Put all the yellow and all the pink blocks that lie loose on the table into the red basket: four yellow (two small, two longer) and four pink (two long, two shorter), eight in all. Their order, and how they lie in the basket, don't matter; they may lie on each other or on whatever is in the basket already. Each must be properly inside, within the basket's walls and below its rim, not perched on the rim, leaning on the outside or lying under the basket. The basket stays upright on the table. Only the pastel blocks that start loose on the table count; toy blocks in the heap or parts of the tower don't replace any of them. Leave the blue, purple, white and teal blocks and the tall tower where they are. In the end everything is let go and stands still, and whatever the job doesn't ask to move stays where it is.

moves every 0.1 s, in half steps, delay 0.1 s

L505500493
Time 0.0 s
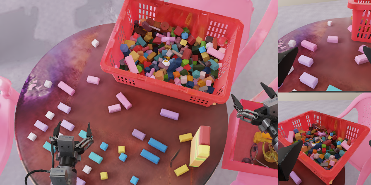C567 R580722351463525590593501538099e610735199 L446766338503528596600501496098e439741175

L510500483496500499500
L523508469482496499500
L532514462469494502500e495494495
L539514467464494501500e491514519
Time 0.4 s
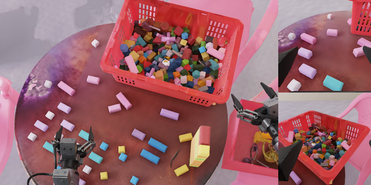C567 R580722351463525590593501538099e610735199 L449770332500540592600501499098e438741176

L536516477460494500500
L530512486464494497489
L526512490470494498489
L516528476465496503484e285466665
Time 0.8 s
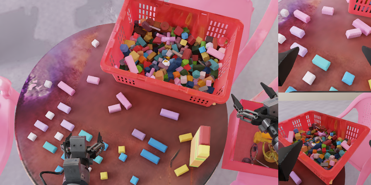C567 R580722351463525590593501538099e610735199 L455773329497561579600498505090e425744190

L519532468461496505490e354474659
L514524470463496503486e414486637
L518512476470498500490
L513504478476498499486
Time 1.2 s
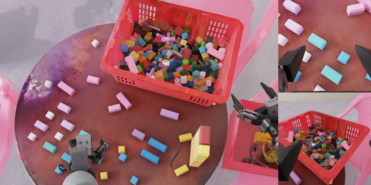C567 R580722351463525590593501538099e610735199 L459779322495580560600500508073e401740216

L514504476476496499491e492506568
L512502475476496499487e409414641
L507502477478496499491
L488504472475496505486e406336666
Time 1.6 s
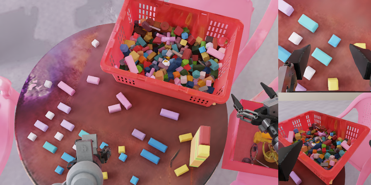C567 R580722351463525590593501538099e610735199 L463781315497589545599498511059e392730237

L497504467471496502490e457380621
L506508456470496500490
L514516441466496497495
L521526438472498498500
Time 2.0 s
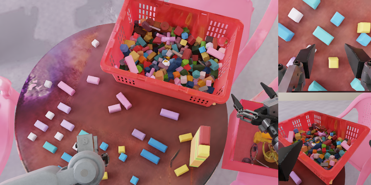C567 R580722351463525590593501538099e610735199 L466783304498598522599499514046e383710258

L522532447482498499500
L518530458490498499500
L510520475e501486518
L506510489e500482516
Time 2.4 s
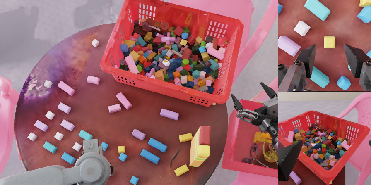C567 R580722351463525590593501538099e610735199 L469789295498599514599499516046e384709263

hold
hold
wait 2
L500512498
L500524498500502500500
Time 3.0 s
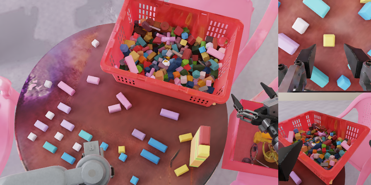C567 R580722351463525590593501538099e610735199 L470789295499599514599499515046e384707265

L498542498498504500500
L498552498e504494513
L494552499e505492519
L493544503
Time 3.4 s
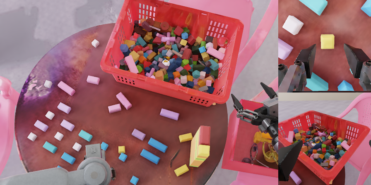C567 R580722351463525590593501538099e610735199 L470798294500599513599499513046e385707266

L493528505500500502492
L496518499500500502492
L498510502500500502460
L498506498500500500460e502486516
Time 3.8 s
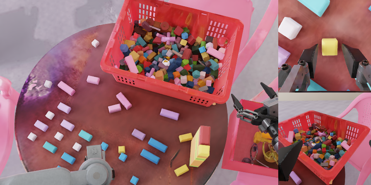C567 R580722351463525590593501538099e610735199 L470802295499599514599499513028e385707267

L498504500500500500472e500482514
L496502501500500502479
L496502501500500502479
L496502501500500500479
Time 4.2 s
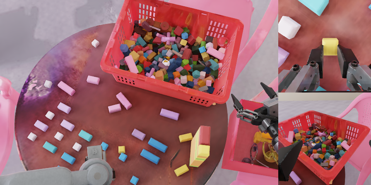C567 R580722351463525590593501538099e610735199 L470802295499599514599499512022e386706269

hold
hold
hold
hold
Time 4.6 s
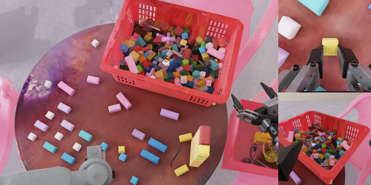C567 R580722351463525590593501538099e610735199 L470802295499599514599499512022e385705269

L499486504
L503468508
L511426524
L517394535502504498490
L528376561508514499490e507434549
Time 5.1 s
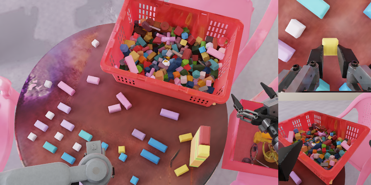C567 R580722351463525590593501538099e610735199 L470790298499599512599500513022e386700272

L532374571512520500490e514422559
L535382592518530501490
L538394600520536499490
L542416615520538499490
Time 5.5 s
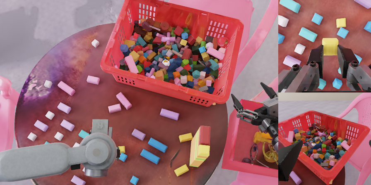C567 R580722351463525590593501538099e610735199 L477767314502598522600500492022e389688281

L547430626521540497490e521438535
L548448630519538495490e522444533
L542460633519536497490
L541476627515534496490
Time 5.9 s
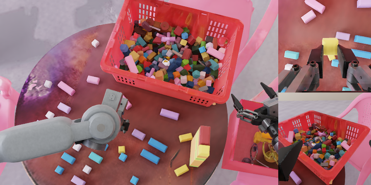C567 R580722351463525590593501538099e610735199 L488756339514593533593500462022e393677288

L543480625513532494490
L541488621511530492490e543382536
L531486626515530496490
L528496627513528496490
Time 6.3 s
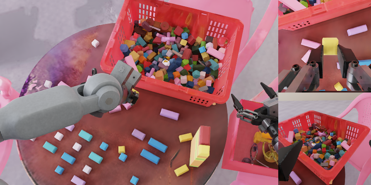C567 R580722351463525590593501538099e610735199 L498753363528589536580499440022e401667296

L537504626509528493490e560476545
L536522630509528493490e570494550
L535534636509528493490
L529568621507522495490
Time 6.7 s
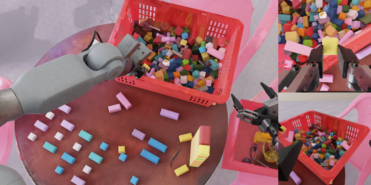C567 R580722351463525590593501538099e610735199 L509756387542585533563499422022e414665305

L522588614507516495490
L514602585503512496490
L507600568502506498490
L501582547
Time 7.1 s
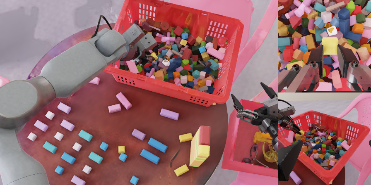C567 R580722351463525590593501538099e610735199 L515775404548582531554500416022e429676313

L499568532
L499542522
L498526514
L499510508500502500518
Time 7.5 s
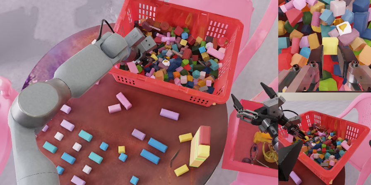C567 R580722351463525590593501538099e610735199 L515786408548582531555500416022e436684315

L500504502500502500518
L500500502500500500516
L502498500500500500505
hold
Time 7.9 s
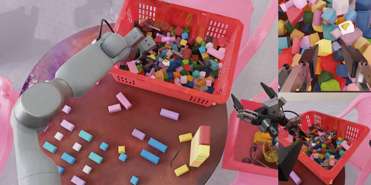C567 R580722351463525590593501538099e610735199 L515786408548582531554500416039e437685316

Le494506497
Le494508497
hold
hold
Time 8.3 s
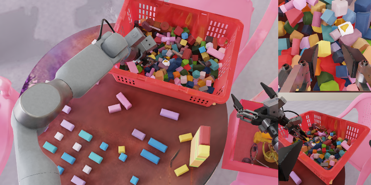C567 R580722351463525590593501538099e610735199 L515786408548582531554500416039e437686315

hold
hold
hold
hold
hold
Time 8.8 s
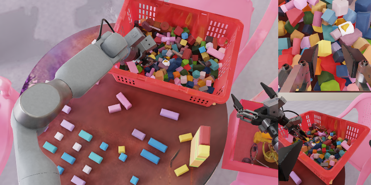C567 R580722351463525590593501538099e610735199 L515786408548582531554500416039e436685315

hold
L495486495
L491472491
L481434477
L475406462500502500500
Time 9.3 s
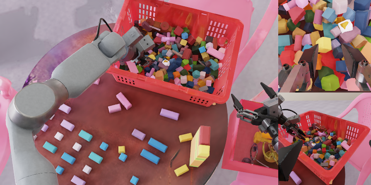C567 R580722351463525590593501538099e610735199 L512781406547583531555500416039e430680313

L463390444500508502500
L462390428499514504500
L448410410497516506500
L439428401495518507500
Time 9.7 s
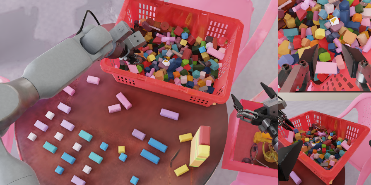C567 R580722351463525590593501538099e610735199 L501759394547584527549500413039e415666305

L431464391495518507505
L427484391497518508505
L432520395495516507505e446466442
L444536409497514508500e460476454
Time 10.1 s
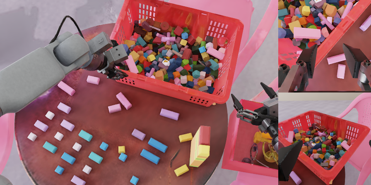C567 R580722351463525590593501538099e610735199 L486756374545587520539500408044e402658294

L456574429497516508500
L465598445495516507500
L476620458495512507500
L482622473497510506500
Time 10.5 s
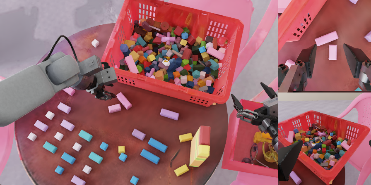C567 R580722351463525590593501538099e610735199 L478773362542590513530500404045e398660292

L488604486497506504500
L489586494
L494554501e501540506
L494536497e498532502
